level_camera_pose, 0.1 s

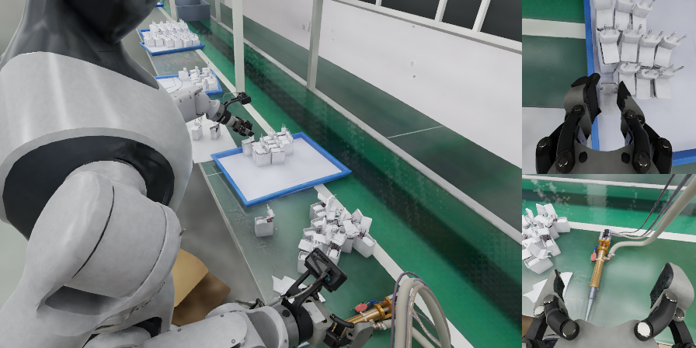R 162 577 397, 82 29 48, 51 -2 -86, 121. L -45 660 1243, 75 63 20, 36 -13 -92, 21. Camera 768, 0 57 82, 100 0 0
R541644349582529548551498414121 L489665561575563520536487408021

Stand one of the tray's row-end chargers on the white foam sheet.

L484666559575563520535488407009
